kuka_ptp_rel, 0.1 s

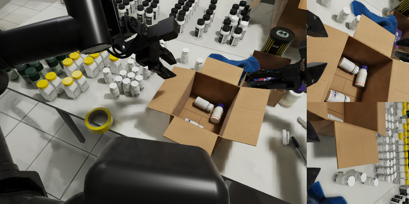R joints -88 -51 92 -49 -59 1 73, 614 -289 143, 24 78 -58, 95 -30 -1, 43. L joints 68 136 89 -108 64 51 -30, 523 19 233, 33 -55 -77, -94 -13 -30, 44. Camera 25 -19 726, 57 12 -81, 20 -98 0

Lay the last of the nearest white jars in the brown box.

R: GRIP(43.0)
L: PTP_REL {A1 1.96, A2 -5.14, A3 -0.21, A4 -2.04, A5 0.08, A6 -2.25, A7 0.69}
L: GRIP(44.0)
